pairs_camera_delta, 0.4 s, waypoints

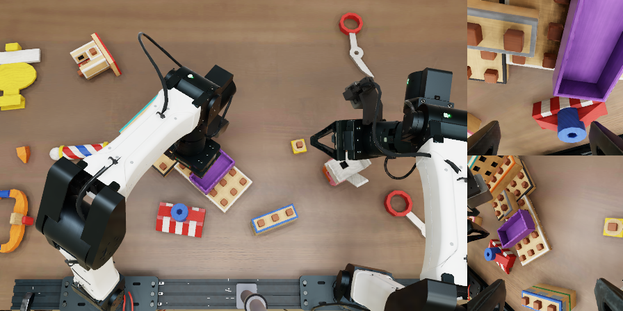R 175 -30 732, -65 -2 76, 76 -8 64, 65. L -96 18 817, -15 46 87, 83 54 -14, 63. Camera 896, 1 -29 -96

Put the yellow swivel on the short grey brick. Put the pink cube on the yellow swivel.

R: position x=-12 y=-13 z=+99 rotation rx=-10.3 ry=+28.7 rz=-8.6 | L: position x=-163 y=+31 z=-4 rotation rx=+11.8 ry=-4.3 rz=-29.3 grip=+1
